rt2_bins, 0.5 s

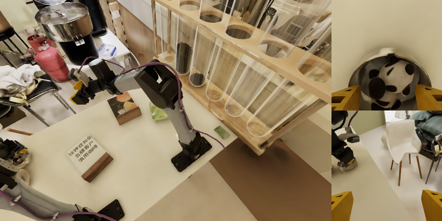R 482 77 183, 41 88 -24, 89 -45 -11, 69. L 431 418 37, 14 6 -99, 40 -92 0, 52. Camera -123 4 705, 46 -33 -83, -58 -81 0

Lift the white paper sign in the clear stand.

0 129 128 129 129 127 128 64 126 127 144 129 128 128 116
